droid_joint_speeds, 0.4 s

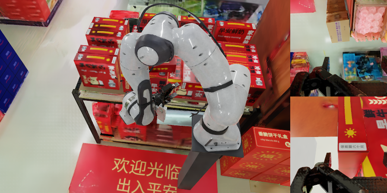R joints -18 47 8 -133 -53 84 91, 161 -500 216, -77 -64 1, -1 -1 -100, 88. L joints 1 -63 9 -162 6 126 3, 345 325 565, 45 1 -89, 0 100 2, 88. Camera 247 197 1136, 7 -56 -83, -99 -13 0

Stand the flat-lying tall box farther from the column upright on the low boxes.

[-0.08, -0.07, -0.10, -0.15, -0.14, 0.12, 0.03, 0.00, 0.00, 0.00, 0.00, 0.00, 0.00, 0.00, 0.00, 0.00]
